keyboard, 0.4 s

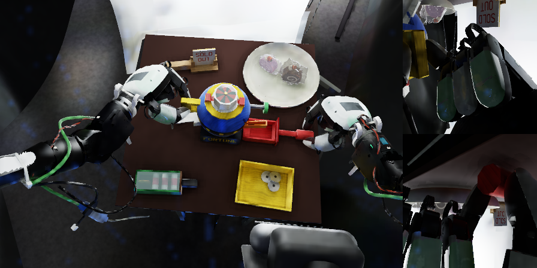R 252 744 281, -86 51 4, -6 -3 -100, 19, tips 46 94 67, 47 50 71, 21 76 6, 35 74 -10, 48 73 -25. L -34 671 321, 94 34 -7, 8 0 100, 13, tips 32 -89 70, 31 -50 73, 20 -73 13, 36 -71 1, 49 -73 -16. Camera 767, 0 94 35, 100 0 0

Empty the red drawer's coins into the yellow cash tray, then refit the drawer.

R> a11 w1 x19 L> x13
